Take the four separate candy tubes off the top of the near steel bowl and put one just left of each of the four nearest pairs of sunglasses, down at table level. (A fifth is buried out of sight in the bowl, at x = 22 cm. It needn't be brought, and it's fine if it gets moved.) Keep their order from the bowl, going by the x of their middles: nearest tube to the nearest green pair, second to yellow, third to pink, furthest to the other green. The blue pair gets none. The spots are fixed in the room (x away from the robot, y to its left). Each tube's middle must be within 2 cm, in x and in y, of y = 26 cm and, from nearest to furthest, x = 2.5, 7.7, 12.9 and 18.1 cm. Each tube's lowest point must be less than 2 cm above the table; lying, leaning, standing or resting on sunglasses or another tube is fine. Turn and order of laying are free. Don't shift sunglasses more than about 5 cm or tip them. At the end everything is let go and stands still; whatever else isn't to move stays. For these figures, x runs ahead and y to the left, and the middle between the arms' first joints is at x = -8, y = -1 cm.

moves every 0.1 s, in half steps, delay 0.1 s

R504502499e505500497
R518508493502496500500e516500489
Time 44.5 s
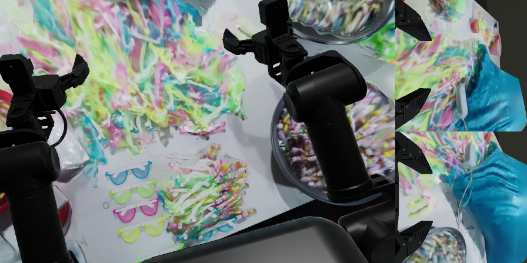C577 R529701370468560573591499541108e576658241 L414697345490555583599502511108e438661209

R536514485504490501500e535500476
R560524473504486499500e552496463
R573526461507480497500e566492454
R582524447507474495500e578486446
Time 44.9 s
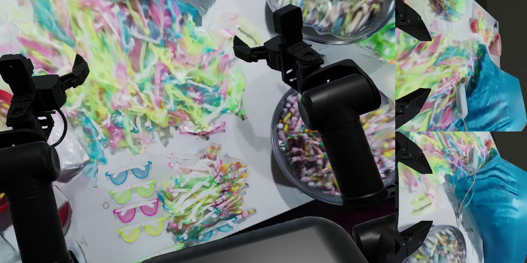C577 R537704366459557572586498551108e585657236 L414697345490555583599502511108e438661209

R586522427506466491500e587476442
R585520409507458487500e592466438
R578514391505450485500e594456439
R574514370500444482500e592446445
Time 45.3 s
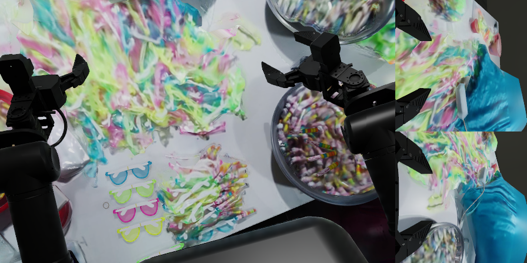C577 R551706348442556559566490574108e601651225 L414697345490555583599502511108e438661209

R573514355496440479500e589438450
R569512344492436476500e584432457
R569510336489434475500e576428466
R568506338487436475500e568428475
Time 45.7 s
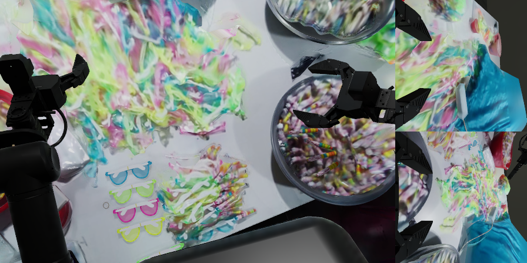C577 R563707317431567526523487596108e617639217 L414697345490555583599502511108e438661209

R568504348487440475500e558432483
R563500366486444479500e547440491
R558498389487454483500e535452497
R548498420491466486500e525462499
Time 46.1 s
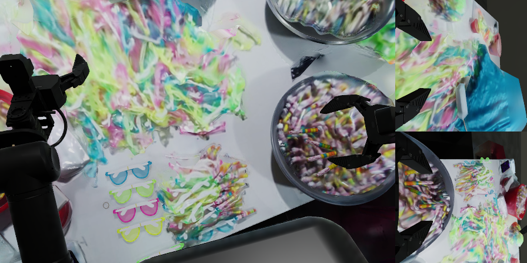C577 R574707290438578492483496598108e627628214 L414697345490555583599502511108e438661209

R532498451494480491500e515476499
R514498480497492495500e506490499
R503498496
hold
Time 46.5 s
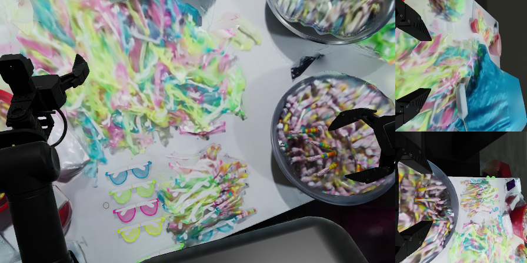C577 R578707284442580485474500597108e629624214 L414697345490555583599502511108e438661209

hold
hold
R502504502500500500460
R502508502500500500460
R502512502500500500460
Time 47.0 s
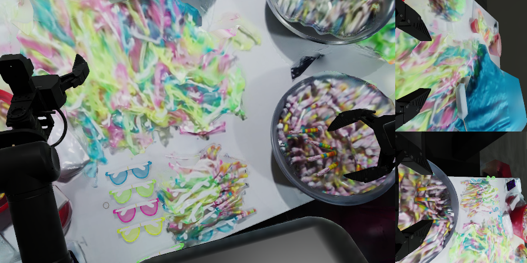C577 R578707284442580485474500597090e629624214 L414697345490555583599502511108e438661209

R501512504500500500460
R501510504500500500460
R501510504500500500460
R501510504500500500471
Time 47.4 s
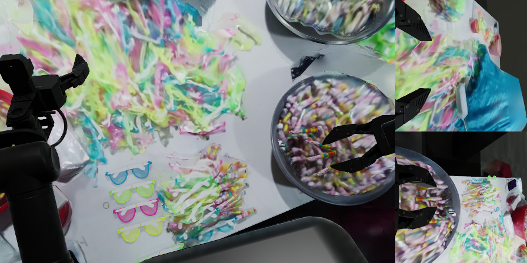C577 R579709285442580485474500597038e629625215 L414697345490555583599502511108e438661209

R501510504500500500484
R501512504500500500494
R500514502
R500516500
